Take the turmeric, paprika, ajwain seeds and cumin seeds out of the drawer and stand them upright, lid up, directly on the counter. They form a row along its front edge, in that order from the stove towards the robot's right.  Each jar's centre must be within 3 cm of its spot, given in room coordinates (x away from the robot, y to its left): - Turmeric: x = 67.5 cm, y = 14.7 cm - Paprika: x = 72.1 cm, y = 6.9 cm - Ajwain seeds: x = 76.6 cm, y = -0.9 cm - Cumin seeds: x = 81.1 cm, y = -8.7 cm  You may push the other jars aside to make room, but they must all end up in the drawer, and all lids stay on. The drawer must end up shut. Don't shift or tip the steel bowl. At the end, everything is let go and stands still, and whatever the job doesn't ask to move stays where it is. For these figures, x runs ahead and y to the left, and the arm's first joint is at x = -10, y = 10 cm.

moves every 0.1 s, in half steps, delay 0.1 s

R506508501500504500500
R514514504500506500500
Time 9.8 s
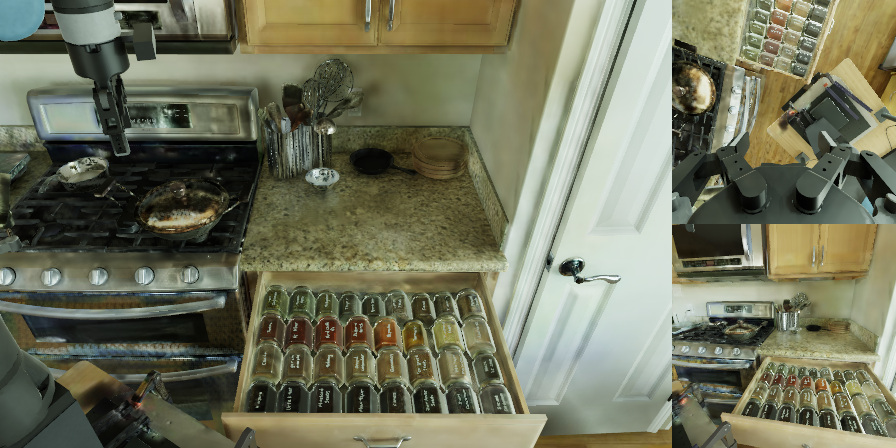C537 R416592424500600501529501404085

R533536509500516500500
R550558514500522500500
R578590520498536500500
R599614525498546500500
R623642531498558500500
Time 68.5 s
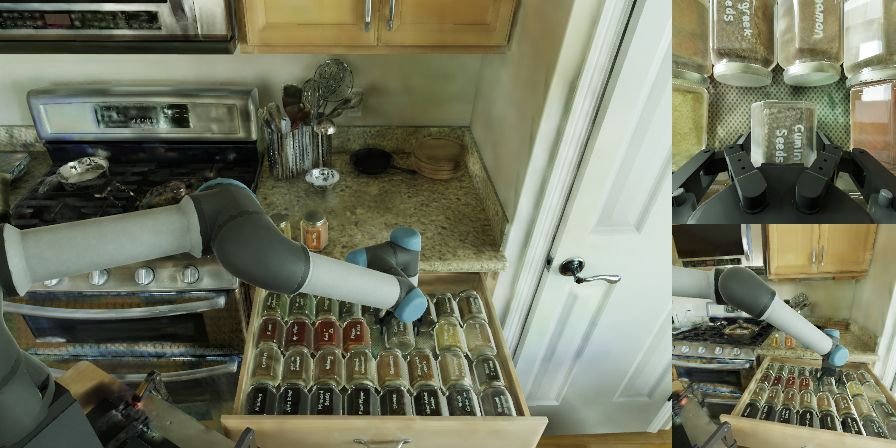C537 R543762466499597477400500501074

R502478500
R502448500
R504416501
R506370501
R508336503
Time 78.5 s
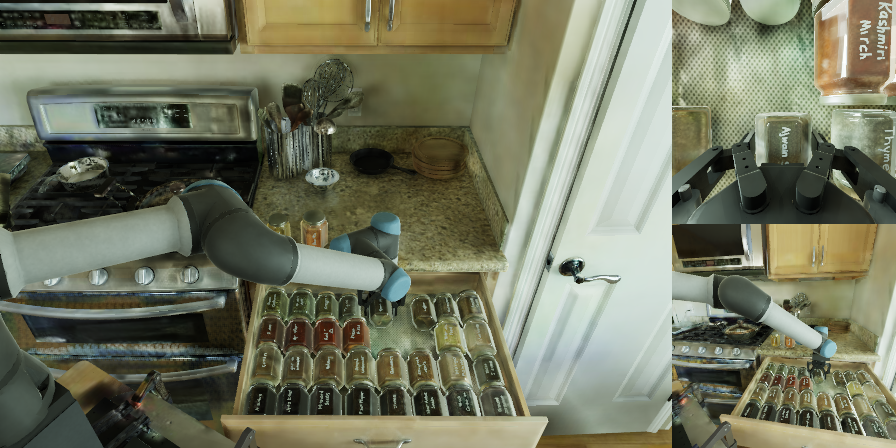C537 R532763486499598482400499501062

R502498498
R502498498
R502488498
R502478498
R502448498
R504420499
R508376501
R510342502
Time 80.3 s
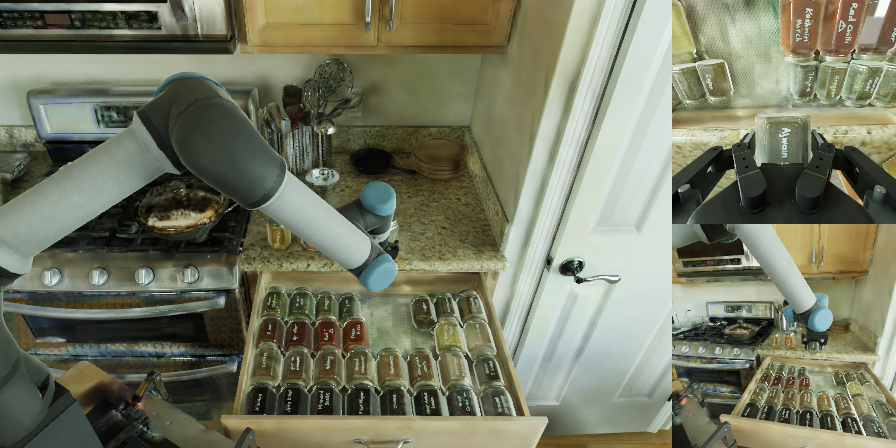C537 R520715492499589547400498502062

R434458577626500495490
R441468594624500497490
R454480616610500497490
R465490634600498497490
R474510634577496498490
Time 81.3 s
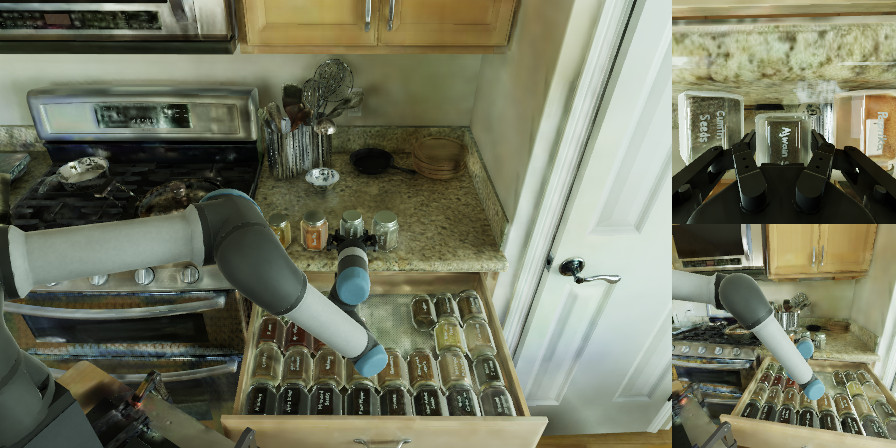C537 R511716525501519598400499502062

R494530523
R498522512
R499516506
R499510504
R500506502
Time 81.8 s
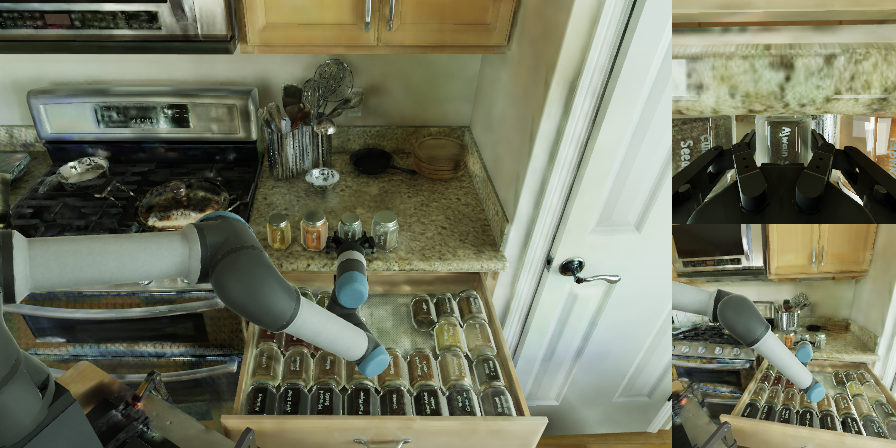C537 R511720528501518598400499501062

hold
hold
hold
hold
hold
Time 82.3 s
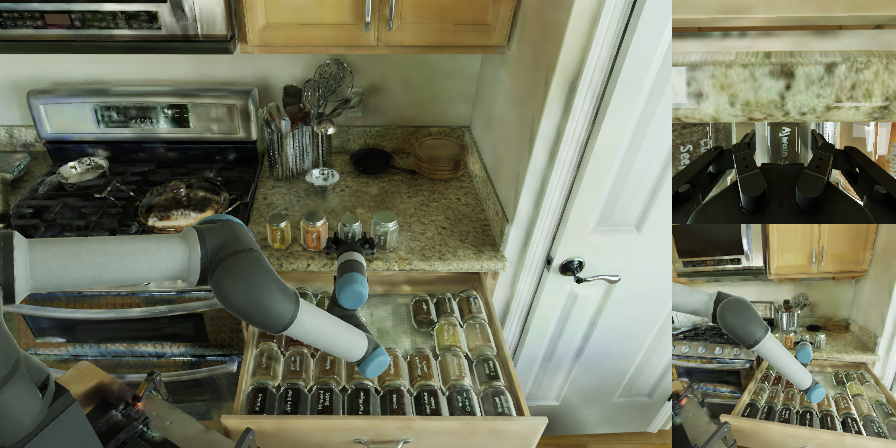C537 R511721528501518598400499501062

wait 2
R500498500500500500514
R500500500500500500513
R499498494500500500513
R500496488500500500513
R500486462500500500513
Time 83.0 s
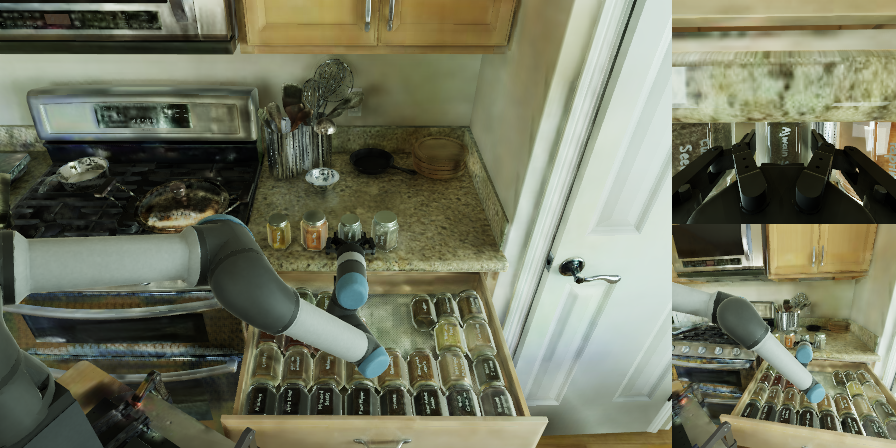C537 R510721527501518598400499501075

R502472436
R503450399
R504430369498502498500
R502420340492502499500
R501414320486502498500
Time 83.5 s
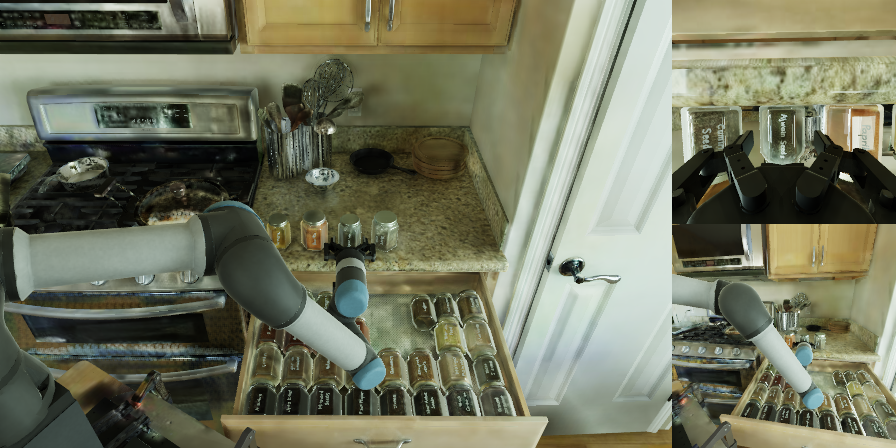C537 R510717515500518598400499501075

R495428297476500498500
R487442278468500499500
R480460260458500500500
R474474247452500499500
R467484238447500500500
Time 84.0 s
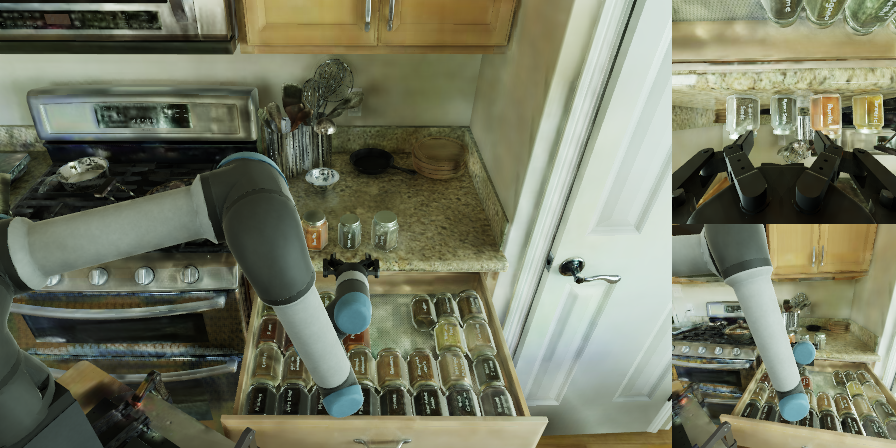C537 R510709483501534594400499502075

R464490233443498499500
R462494231441498501500
R460496231441498501500
R461496229441498501500
R462498229441498501500
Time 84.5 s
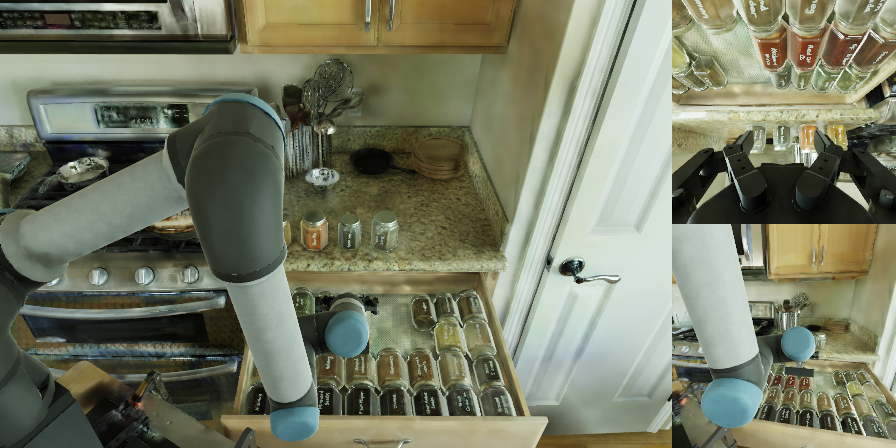C537 R505708443501560580400499502075

R464498232441498501500
R466500232441498501500
R467522252445498502500
R470542271451498501500
R476584314460498500500
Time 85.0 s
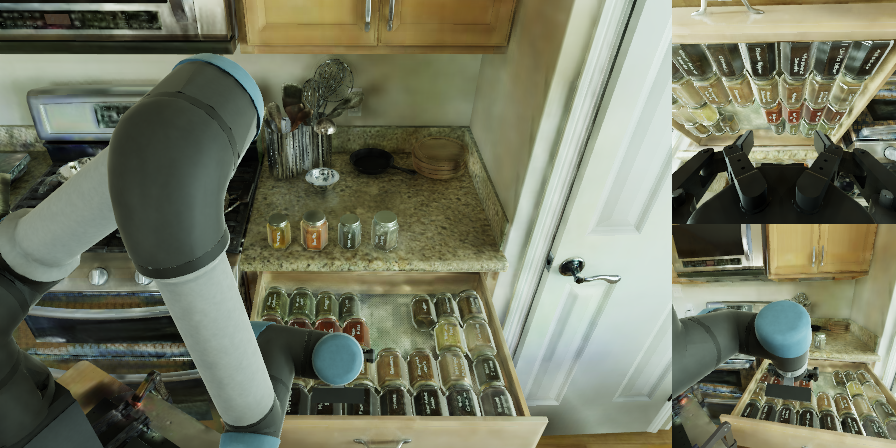C537 R501710404500581559400499502075

R481620349469500501500
R485652397480500501500
R488676431488500500500
R492676460492500501500
R495668479
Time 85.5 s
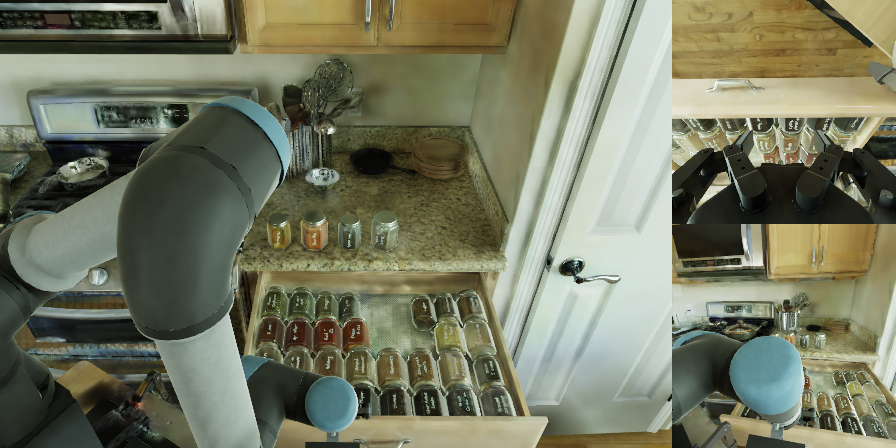C537 R499730386500588548400499501075

R496640487
R497614493
R497580495
R497552495
R499530496
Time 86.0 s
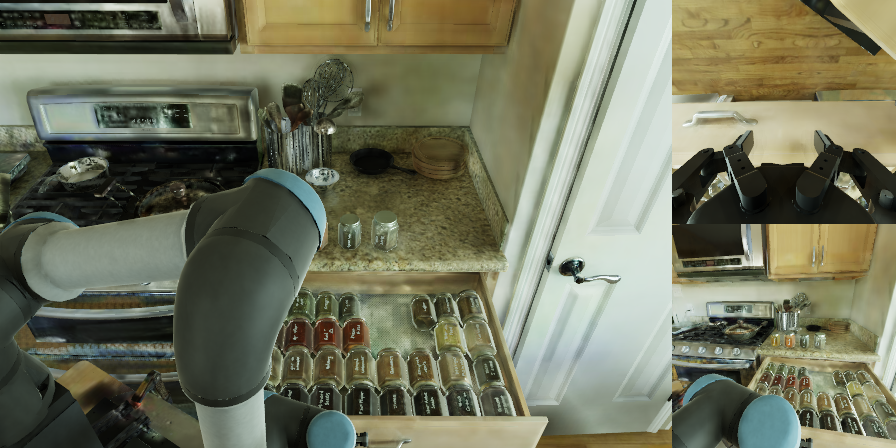C537 R498748385500588547400499501075

R499516496
R499508496
R499504496
hold
hold
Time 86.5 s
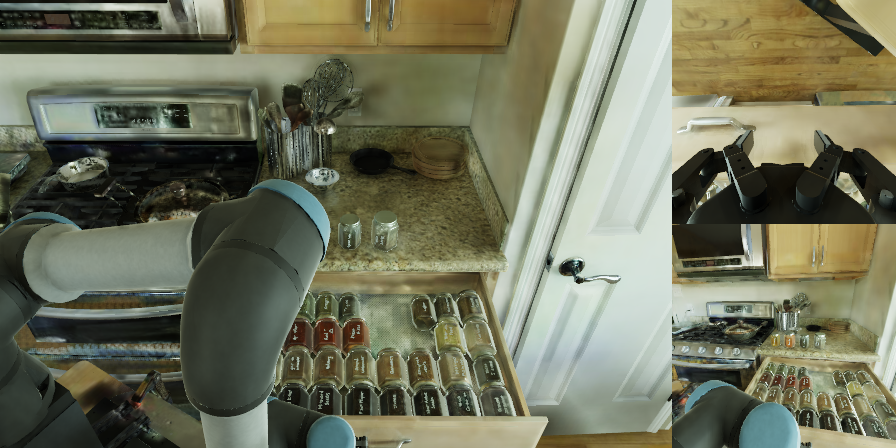C537 R498750385500588547400499501075

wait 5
R499500506
R498500512
R499500520
R500500528
R501500535
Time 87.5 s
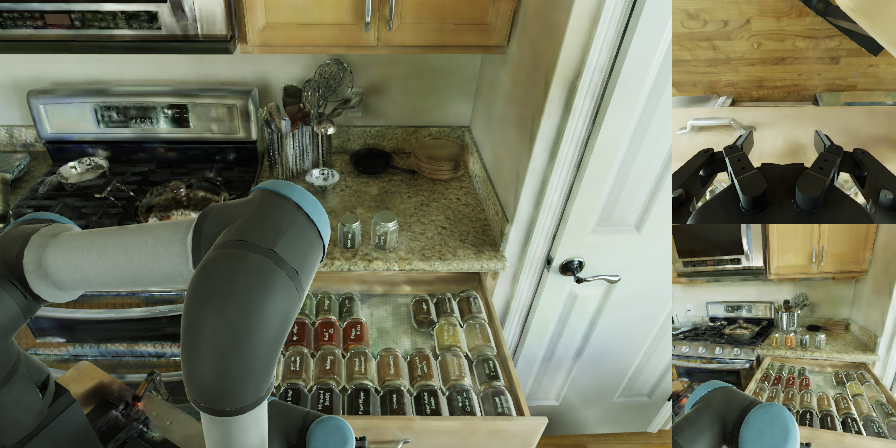C537 R498750386500589546400499501075

R500500538
R501500547
R502500551
R502500565
R502500577
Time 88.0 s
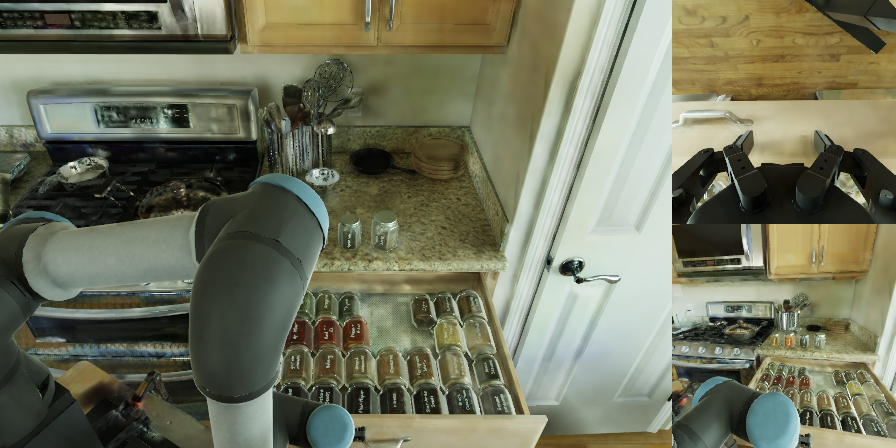C537 R498750392500589546400499501075

R501502597
R503504614504500499500
R501504638506500499500
R502506658510500500500
R501506678512500500500
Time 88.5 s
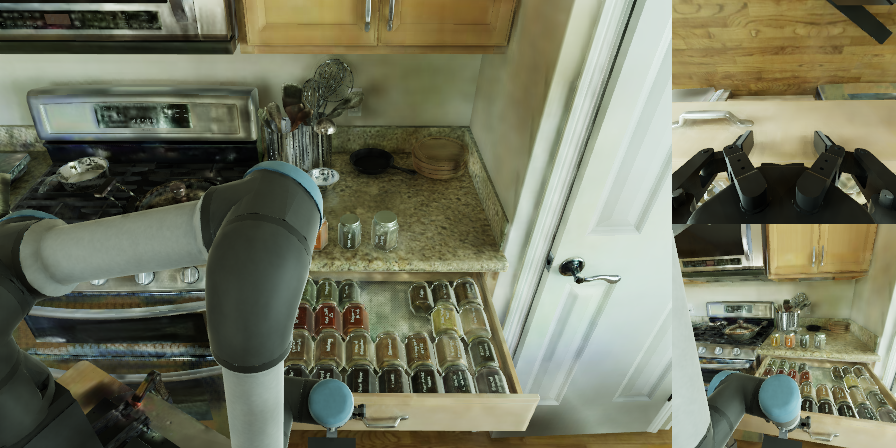C537 R498751407500588547400499502075

R503506695516500500500
R501506705516500500500
R500506710518500499500
R500506712518498499500
R500506714518498499500
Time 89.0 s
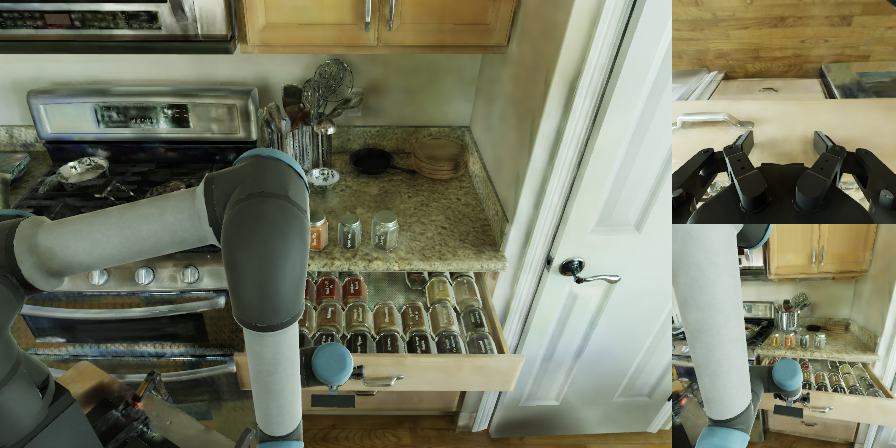C537 R499752436501584554400500502075

R498506714518498501500
R498506714518500501500
R498506710518500501500
R497504706518500501500
R497504692518500501500
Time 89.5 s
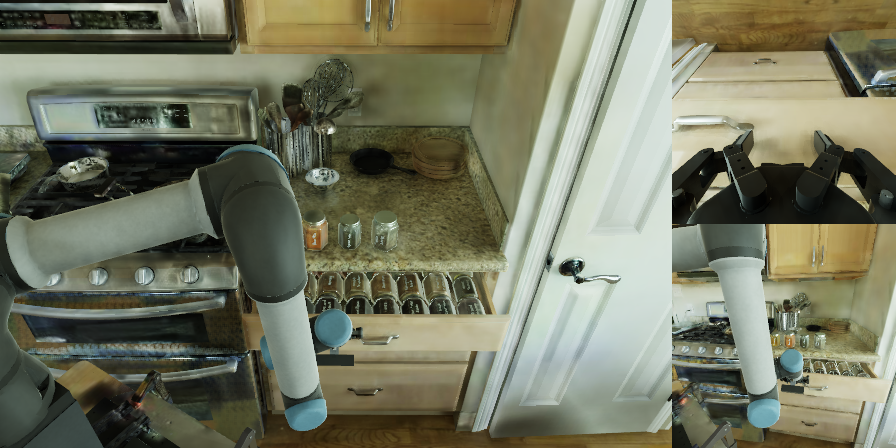C537 R500753467501579562400500502075

R497504680518500501500
R496504659518500501500
R496502643516500500500
R497502623514498500500
R498502607510498500500
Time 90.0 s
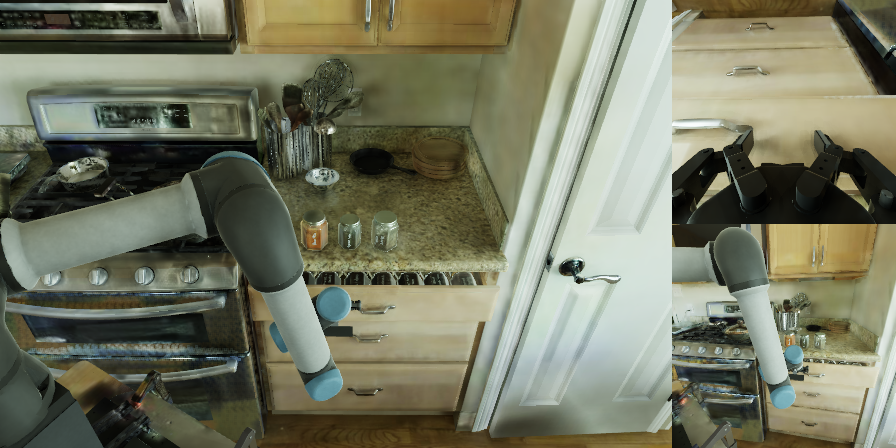C537 R500754492501573568400499502075

R497502585508498499500
R498502568
R497500548
R497500534
R497500520
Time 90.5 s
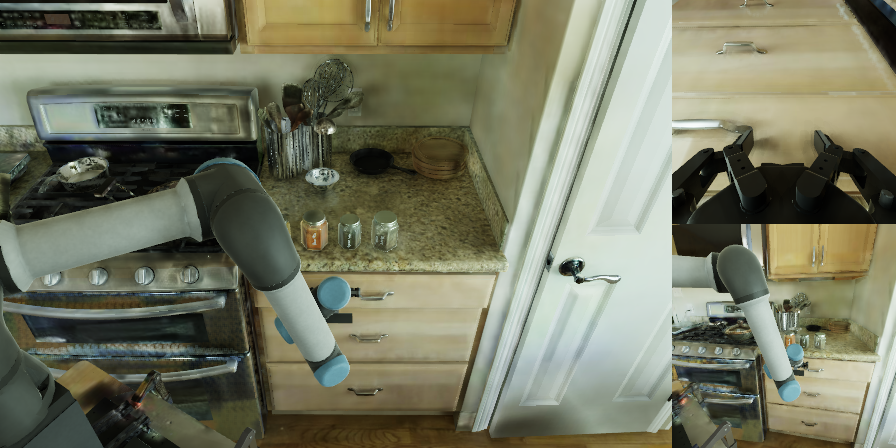C537 R500754502501571571400500501075

R496500512
R497500508
R497500506
R497500506
R497500506
R497500506
R497500504
R497500504
hold
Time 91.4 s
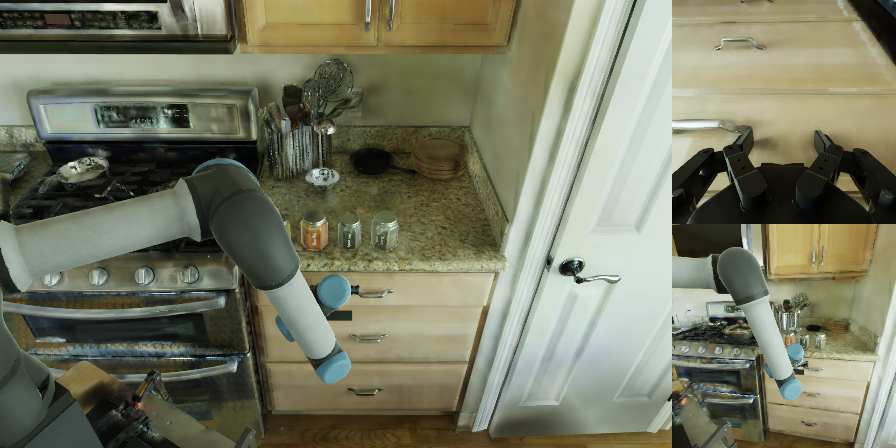C537 R500754504501571571400500501075

R498500502
R497500504
R497500506
R499500508
R499500508
R499500508
R499500508
R499502508
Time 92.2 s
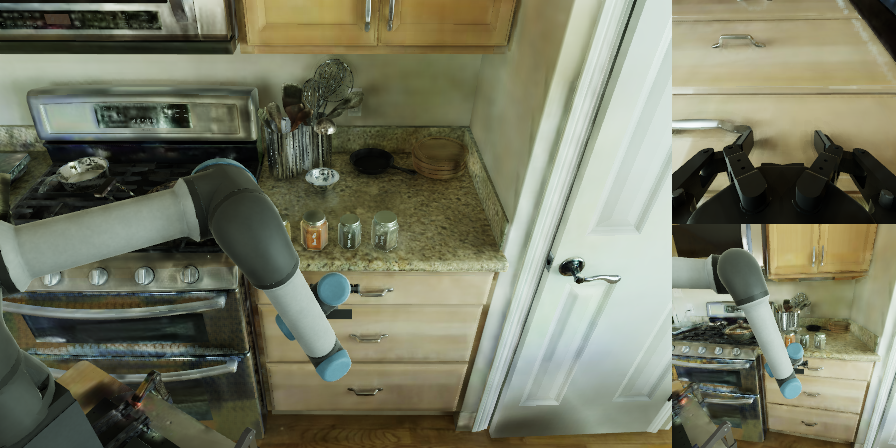C537 R500754505500571571400500501075

R499502506
R499502506
R499500506
R501500506
R501500506
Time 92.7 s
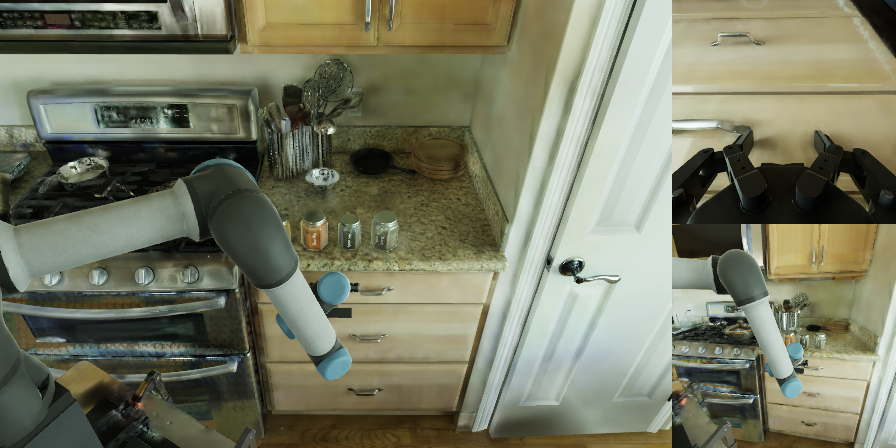C537 R499754506500571571400500501075

R501500506
R501500506
R501500506
R501500506
R501500504
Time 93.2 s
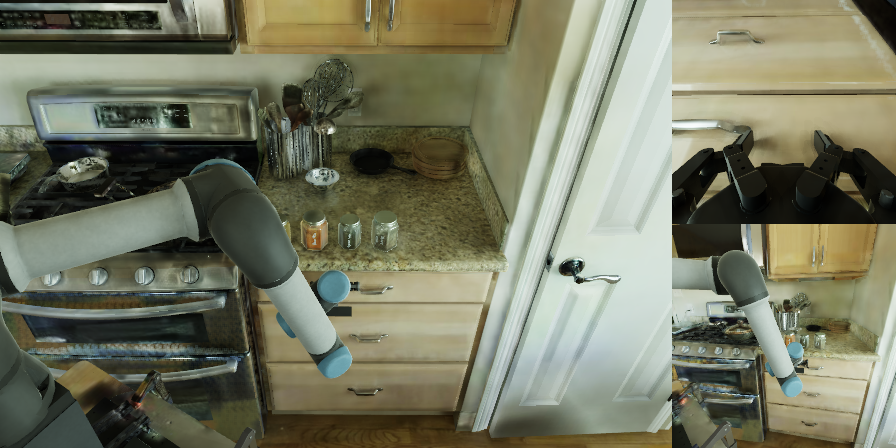C537 R499754507500571571400500501075

R500500500
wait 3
R499498492
R500496484
R500482458
R502466436
R504438410
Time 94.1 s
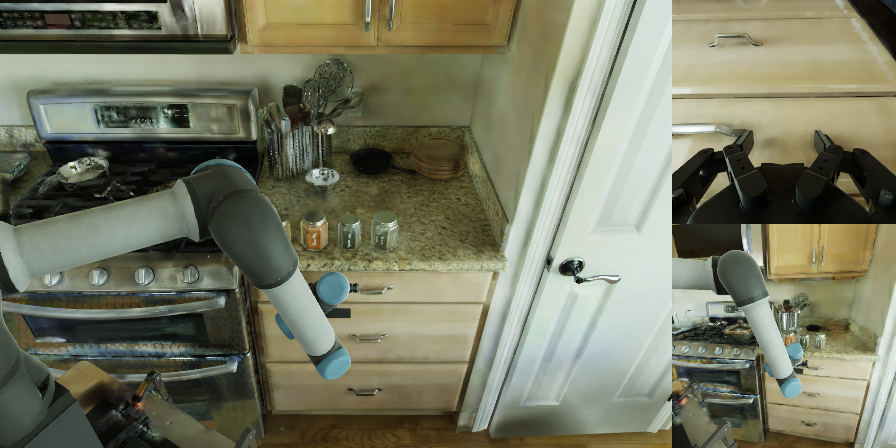C537 R498755504500571570400499501075

R505416389
R506404384
R508400384
R507412404
R508428424
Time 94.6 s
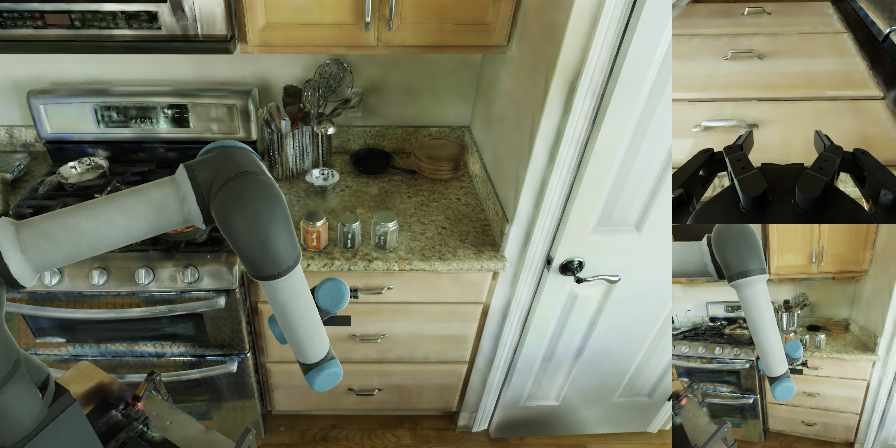C537 R498743488500571570400499501075

R508448451
R508464471
R509476483
R507484491
R507488495
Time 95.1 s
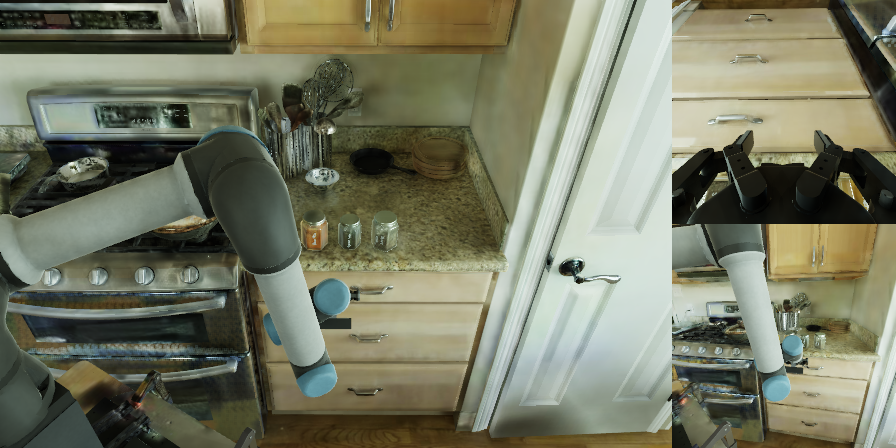C537 R498738482500571571400499501075

R506492499
R504496501
R504498503
hold
hold
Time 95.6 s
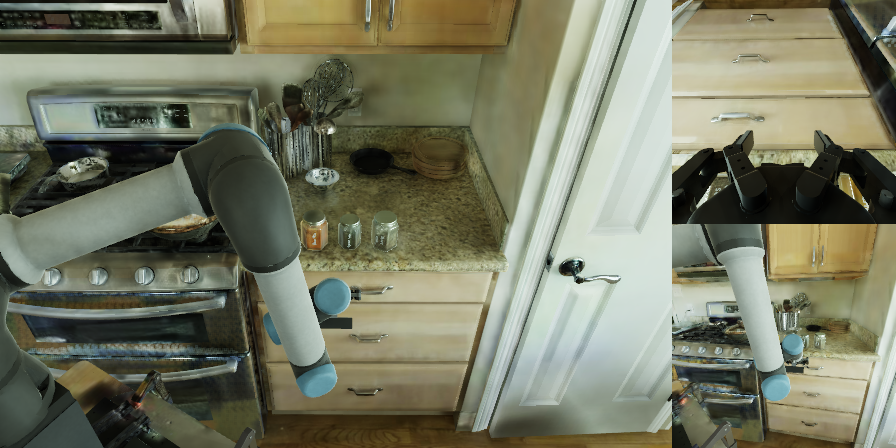C537 R499737482500571571400500501075

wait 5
R498504500
R496504499
R496504499
R496504499
R496504499
R496504497
R496504497
R496504497
R496504497
R496504497
R496504497
R498504498
hold
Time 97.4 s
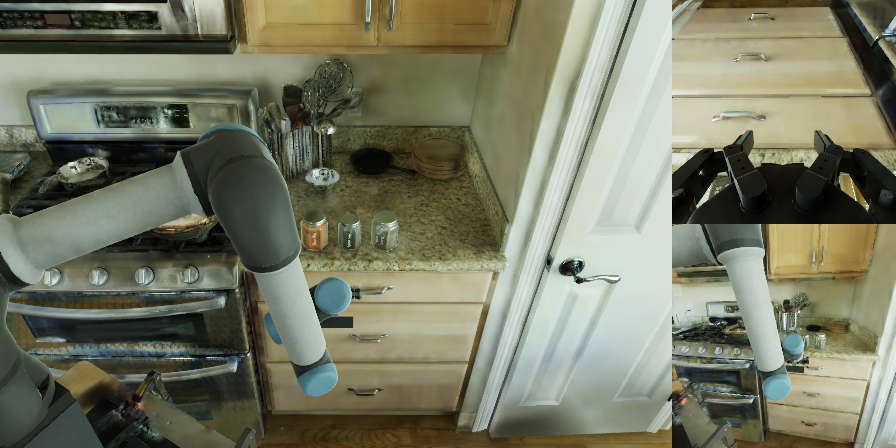C537 R499737482500571571400500501075

hold
hold
hold
hold
hold
